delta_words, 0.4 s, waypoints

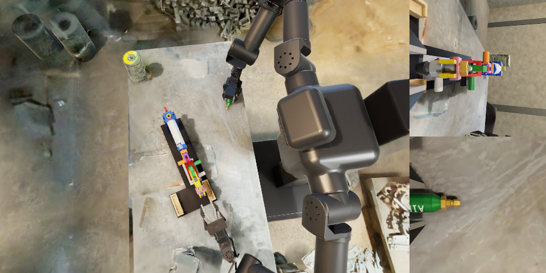R 132 1194 601, -9 96 -25, -95 -1 32, 38. L 11 1114 51, -40 19 90, 91 0 41, 37. Camera 1220, 0 95 31, 100 0 0

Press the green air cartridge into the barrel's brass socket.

R right 1 down 9 near 1 tipright 1 close 38 L left 1 up 1 tipaway 0 open 1
